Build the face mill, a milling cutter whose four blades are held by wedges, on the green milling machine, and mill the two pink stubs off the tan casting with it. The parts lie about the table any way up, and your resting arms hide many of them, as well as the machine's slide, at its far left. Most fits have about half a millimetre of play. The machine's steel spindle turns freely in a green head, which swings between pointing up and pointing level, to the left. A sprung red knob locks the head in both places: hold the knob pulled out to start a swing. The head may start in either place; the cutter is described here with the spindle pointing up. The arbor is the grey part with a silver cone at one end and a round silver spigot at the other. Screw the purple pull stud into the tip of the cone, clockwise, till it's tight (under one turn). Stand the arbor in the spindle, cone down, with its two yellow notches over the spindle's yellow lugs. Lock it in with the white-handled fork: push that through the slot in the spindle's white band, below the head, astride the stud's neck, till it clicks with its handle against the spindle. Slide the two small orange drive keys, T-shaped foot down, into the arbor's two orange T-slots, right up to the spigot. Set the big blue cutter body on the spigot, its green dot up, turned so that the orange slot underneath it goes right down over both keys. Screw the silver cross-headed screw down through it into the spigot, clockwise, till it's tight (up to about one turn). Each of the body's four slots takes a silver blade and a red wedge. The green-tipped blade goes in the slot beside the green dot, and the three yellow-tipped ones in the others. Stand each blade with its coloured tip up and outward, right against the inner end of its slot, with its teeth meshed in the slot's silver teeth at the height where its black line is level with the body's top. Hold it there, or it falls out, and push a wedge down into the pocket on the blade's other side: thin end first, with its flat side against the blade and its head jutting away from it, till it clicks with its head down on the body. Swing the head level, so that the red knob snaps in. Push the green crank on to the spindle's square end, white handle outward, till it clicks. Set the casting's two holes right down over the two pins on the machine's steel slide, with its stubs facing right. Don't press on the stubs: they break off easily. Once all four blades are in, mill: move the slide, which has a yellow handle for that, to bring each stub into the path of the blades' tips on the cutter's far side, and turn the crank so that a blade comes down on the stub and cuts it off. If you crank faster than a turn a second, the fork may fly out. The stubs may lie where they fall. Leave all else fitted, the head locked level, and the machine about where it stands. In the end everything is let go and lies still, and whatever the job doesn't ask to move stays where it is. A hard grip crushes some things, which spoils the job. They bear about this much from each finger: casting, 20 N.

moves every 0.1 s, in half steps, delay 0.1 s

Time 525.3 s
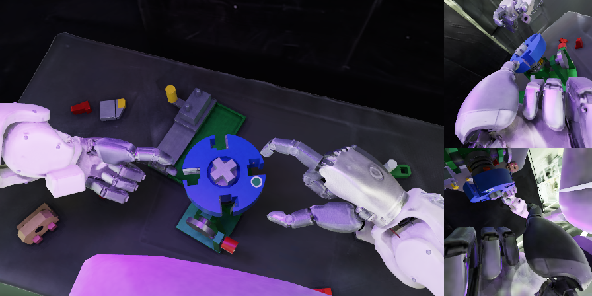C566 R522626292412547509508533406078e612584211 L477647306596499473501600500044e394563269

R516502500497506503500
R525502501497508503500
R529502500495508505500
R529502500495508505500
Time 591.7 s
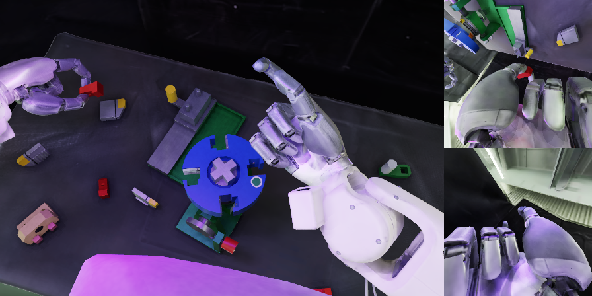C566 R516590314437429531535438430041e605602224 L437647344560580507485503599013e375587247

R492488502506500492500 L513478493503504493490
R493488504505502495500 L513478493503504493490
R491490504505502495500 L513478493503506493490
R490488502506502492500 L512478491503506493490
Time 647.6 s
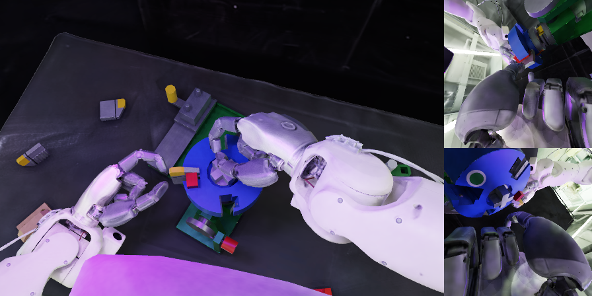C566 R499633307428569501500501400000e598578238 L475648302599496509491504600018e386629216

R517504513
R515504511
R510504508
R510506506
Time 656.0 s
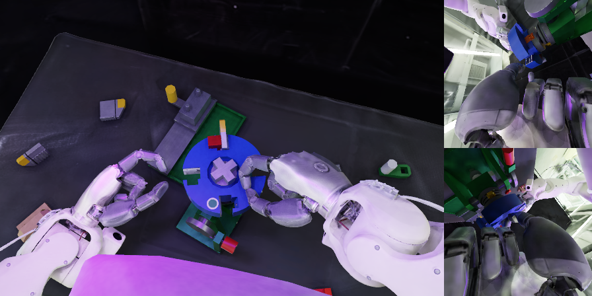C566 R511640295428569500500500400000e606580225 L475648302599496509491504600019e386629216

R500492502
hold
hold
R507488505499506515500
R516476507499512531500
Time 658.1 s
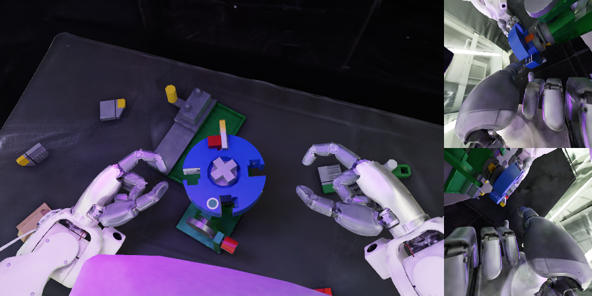C566 R534631296410535525472497404036e614588202 L475648302599496509491504600019e386629216

R528500498502506502500
R528500496500506500500
R528500496502506500500
R528500496502506500500
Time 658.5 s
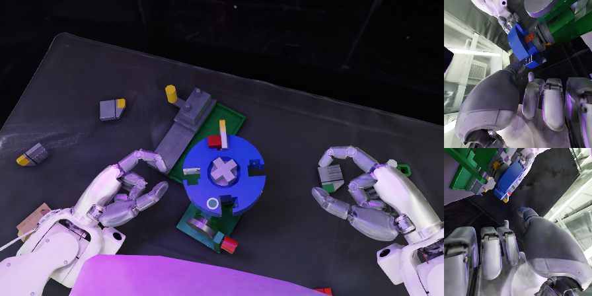C566 R540631296410533530468497405036e614588198 L475648302599496509491504600019e386629216

R528502496502506500500
R528502496
R528500496502506500500
R528500496502506500500
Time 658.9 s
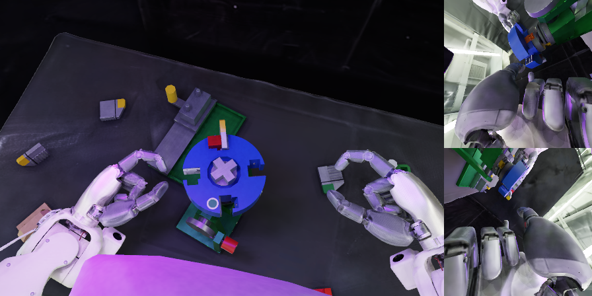C566 R547631294412533534464498407036e614589193 L475648302599496509491504600019e386629216

R518500498
R515502495500502498500
R521502491501502496500
R526502490501504496500
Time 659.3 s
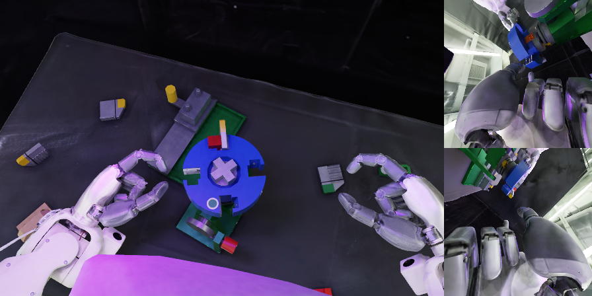C566 R551632293413534536461499408036e614589189 L475648302599496509491504600019e386629216

R526502490501504496500
R526502490501502494500
R526502490501502494500
R527502492503502495500
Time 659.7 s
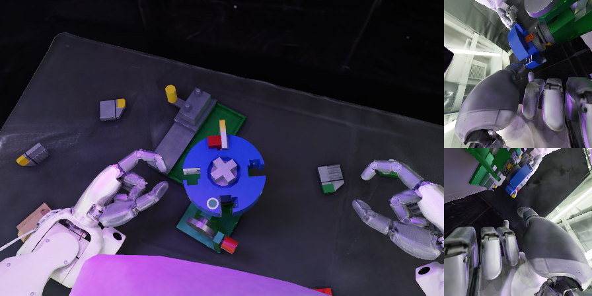C566 R556633291415537538460501409036e614589184 L475648302599496509491504600019e386629216

R525502492503502495500
R518508488500500492500
R515514482500496490500
R513516483500494490500
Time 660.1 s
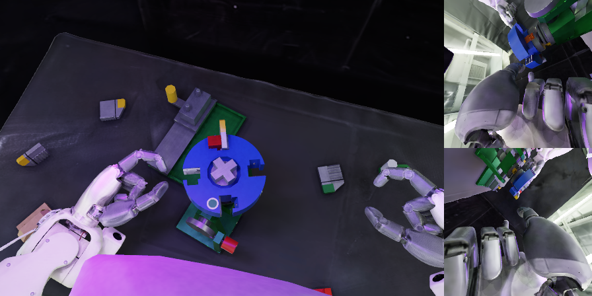C566 R560634289417541538459503409036e613589180 L475648302599496509491504600019e386629216

R513516483499494488500
R512516481499496488500
R513514483500496490500
R507516484498494490500
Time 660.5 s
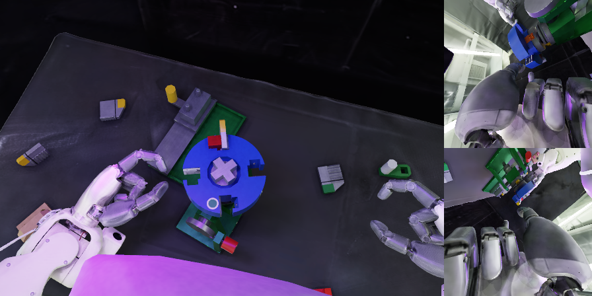C566 R563638284420549534464506407036e613590176 L475648302599496509491504600019e386629216

R503520485498494490500
R503522485498494490500
R502522483498494490500
R502520483498494490500
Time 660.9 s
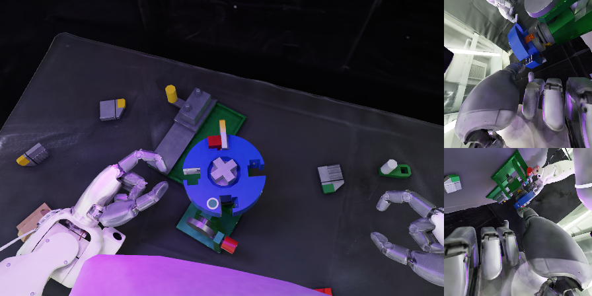C566 R564642281422556530469507405036e612590174 L475648302599496509491504600019e386629216

R500520484498494490500
R501518487498496492500
R499518488499496494500
R497522488499494494500
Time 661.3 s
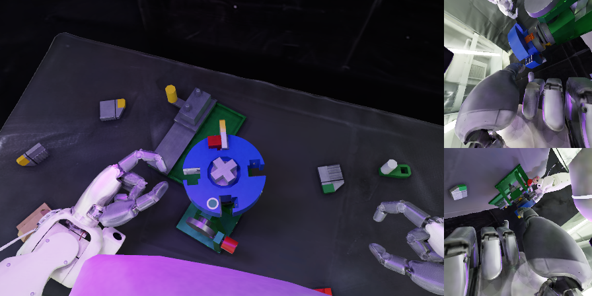C566 R564647278425561526473507404036e612590173 L475648302599496509491504600019e386629216

R495522487499494494500
R495522487498494492500
R495522487498494492500
R495524487499494494500
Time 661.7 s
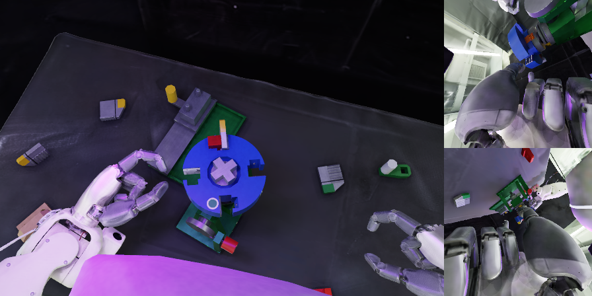C566 R563651275427565522477507403036e612590174 L475648302599496509491504600019e386629216

R497524488499494494500
R497522488498494492500
R496512493
R496512493499498496500
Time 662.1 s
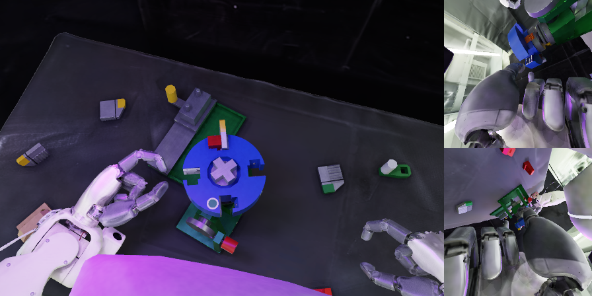C566 R563656272430569517482506402036e612590175 L475648302599496509491504600019e386629216

R495520489499494494500
R495522487498492492500
R495522487498494492500
R495524487496494493500
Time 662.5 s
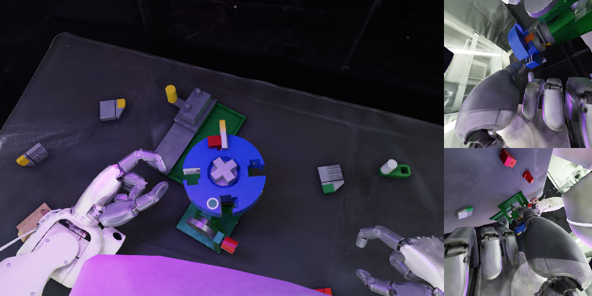C566 R562661269433573513486505401036e612590176 L475648302599496509491504600019e386629216

R493522487498492492500
R493522487498494492500
R496516491499496496500
R496516491499494496500
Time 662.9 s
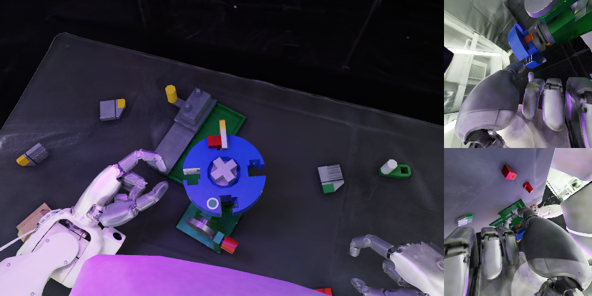C566 R560665266436576509491504400036e613590177 L475648302599496509491504600019e386629216

R495520487498492492500
R495522487498492490500
R495522487498492492500
R495522487498492492500
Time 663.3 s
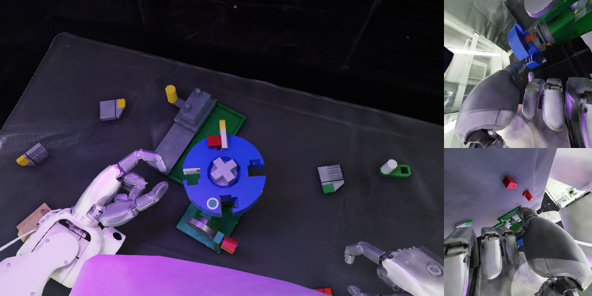C566 R559670264440580504497503400036e613590178 L475648302599496509491504600019e386629216

R495520487498492492500
R497518488499494494500
R496516493499494496500
R495516495501496496500
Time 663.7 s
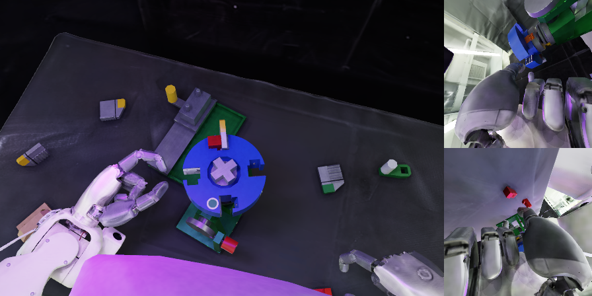C566 R559674261444583500502501400036e613590180 L475648302599496509491504600019e386629216

R493514495501496496500
R495514495
R495512497500498498500
R495510497
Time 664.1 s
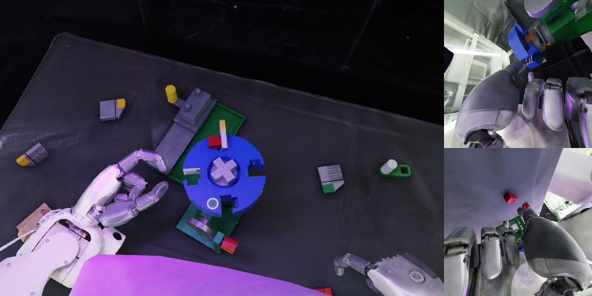C566 R558677260446584499504501400036e614591182 L475648302599496509491504600019e386629216

R495510497500498498500
R497510497
R498508498500496498500
R498506498
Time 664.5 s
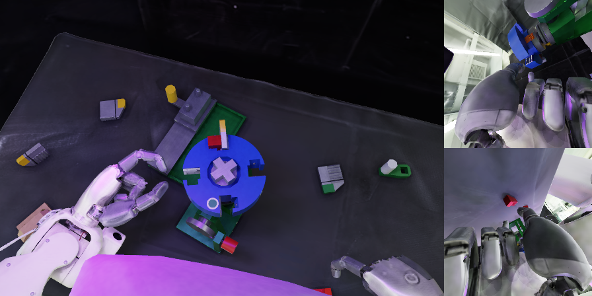C566 R557680259447585497506500400036e614591184 L475648302599496509491504600019e386629216

R498506498
R498506498
R498506498502498498500
R498506498
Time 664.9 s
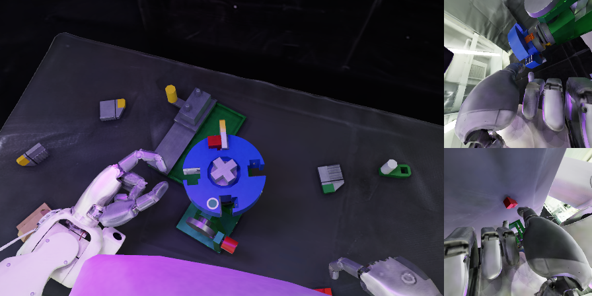C566 R556681259448585496507500400036e614591185 L475648302599496509491504600019e386629216

R498504498
R498506498500498498500
R498506498
R498506498e499508496
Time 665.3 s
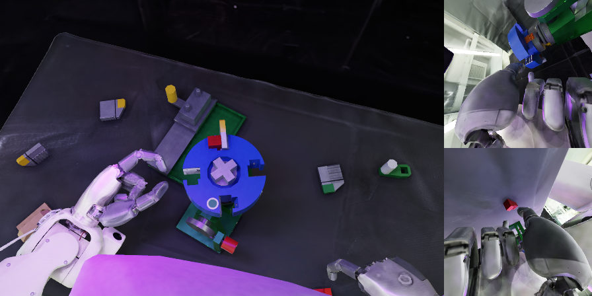C566 R556682258449586496508500400036e614591186 L475648302599496509491504600019e386629216

R498506498
R496508493500498498500
hold
hold
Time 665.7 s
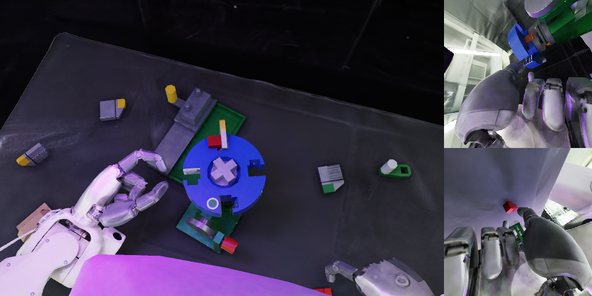C566 R555683257450587495509500400036e614592186 L475648302599496509491504600019e386629216

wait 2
R498506500
R498512500
R498512500500498502500
R498510500
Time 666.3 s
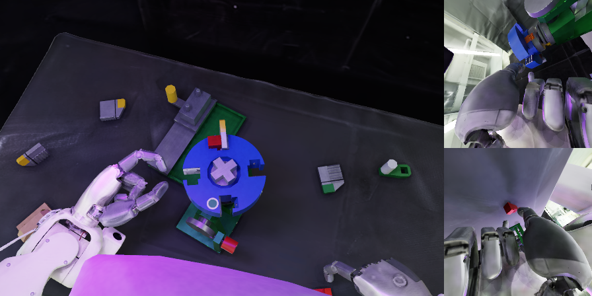C566 R555685258450587495510500400036e614593187 L475648302599496509491504600019e386629216

R498510500
R496508501
R496508499
R496506499
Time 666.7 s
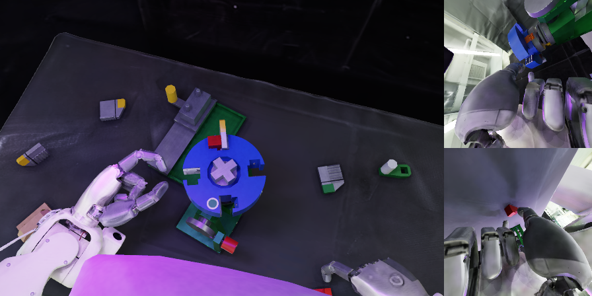C566 R554687258450586495510500401036e614594189 L475648302599496509491504600019e386629216

R496506501
R496506501
R498506498
R498506498
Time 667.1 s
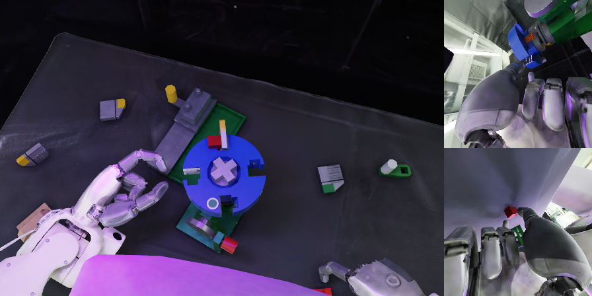C566 R554688258450586495510500401036e614594190 L475648302599496509491504600019e386629216

R496506501
R496504501
R498504498
R498506498
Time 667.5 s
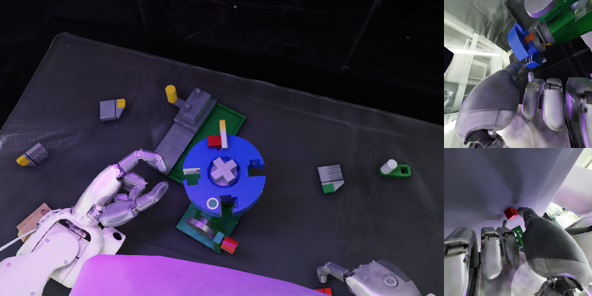C566 R553689258450586495510500401036e614595191 L475648302599496509491504600019e386629216

R496508501
R498504500
R500502500500500500463
R500500500500500500463
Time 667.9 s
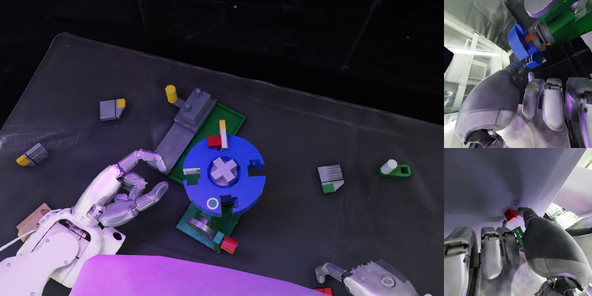C566 R553690258450586495510500401025e614595192 L475648302599496509491504600019e386628217

R498500500500500500489
R500500500500500500489
R500500500500500500489
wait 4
R499456506498502502490 L530464504499508513500
R499410515497504507490 L559428507497514523500
R500400535499512515490 L566416510497516525518
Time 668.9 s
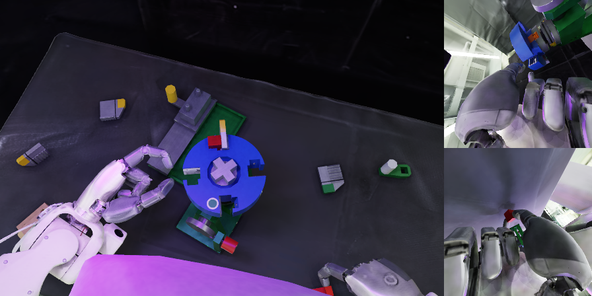C566 R552684258448585495509499400014e614594189 L480643302600502505495505600019e385627220

R501406549498516519490 L566418510497516525518
R498408554497516521490 L570418509500518527509
R496410554495518524490 L570420511500518527500
R496412556495518524490 L572422512500518527500e531498593
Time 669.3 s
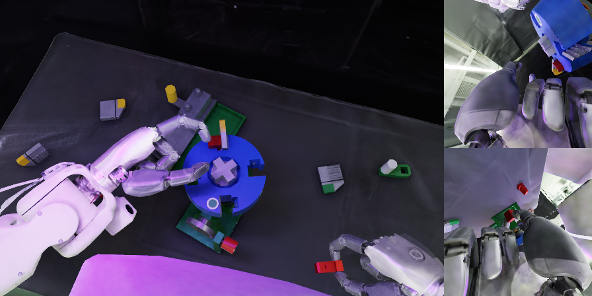C566 R552663269435576499497497400014e614590183 L495625304597522492506508599035e384623234

R497412558497518523490 L578424511498518529500e548498606
R498442537499512515490 L553450509500512520500
R498470519500506508490 L528474504502506508500
R499476515497504507490 L521486503499506506500
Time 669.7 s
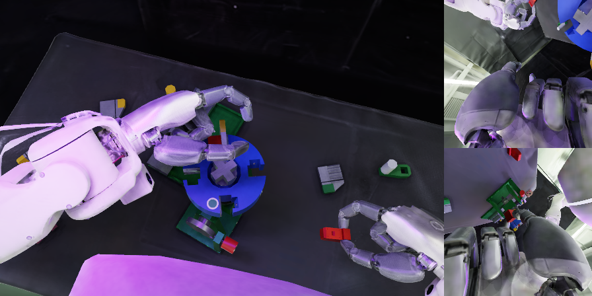C566 R551648278426567505487494401014e614590183 L508613307591538482515511598035e392623251

R499476515497504507490 L521484503500506508500e514484536
R500476516499506506490 L521484503500504508500e511478539
R500476516499506506490 L522482505500504508500
R497476515499504506490 L523484503500506508500
